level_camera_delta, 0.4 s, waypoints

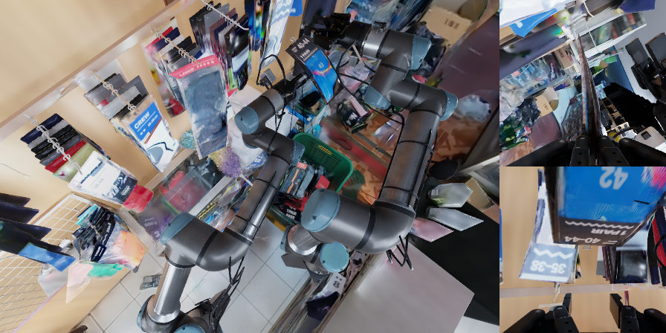R 189 566 673, -82 18 55, -56 -3 -83, 52. L 210 682 598, 73 6 68, 33 -90 -28, 8. Camera 1252, 0 94 35, 100 0 0

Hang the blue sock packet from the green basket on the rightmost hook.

R503494497500500500501 L500502500497500498492
